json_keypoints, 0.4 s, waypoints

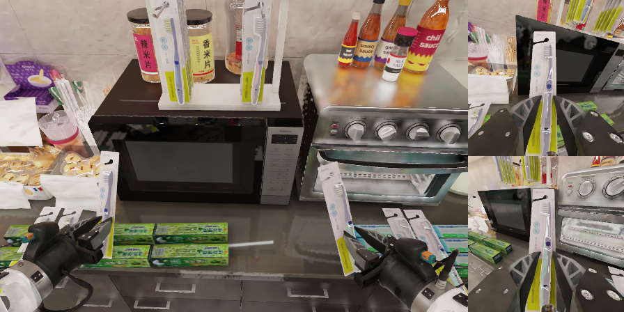R 423 -264 186, 86 44 -28, 45 -89 -1, 20. L 430 265 172, 92 -26 -28, -21 -96 17, 20. Camera 82 -42 696, 74 5 -68, 6 -100 0
{"right": {"points": [320.9, -316.7, 218.8, 414.4, -246.1, 185.7, 432.6, -282.1, 185.3]}, "left": {"points": [319.1, 295.6, 206.0, 425.7, 245.4, 175.4, 434.3, 284.3, 168.5]}}

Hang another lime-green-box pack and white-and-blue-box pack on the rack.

{"right": {"points": [354.1, -201.5, 203.1, 464.2, -156.0, 220.7, 470.5, -174.9, 218.8]}, "left": {"points": [352.5, 217.3, 194.9, 465.7, 180.2, 212.5, 470.7, 199.4, 209.7]}}
